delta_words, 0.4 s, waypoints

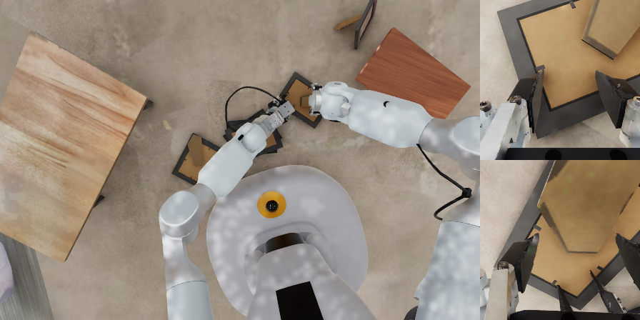R 256 1110 -7, 1 100 1, -1 1 -100, 69. L 179 1138 -12, 52 76 40, 60 2 -80, 46. Camera 1162, -1 98 -21, 100 1 0

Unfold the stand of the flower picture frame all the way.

R left 6 down 12 near 1 tipleft 10 open 1 L left 5 down 5 near 3 tipleft 1 open 1
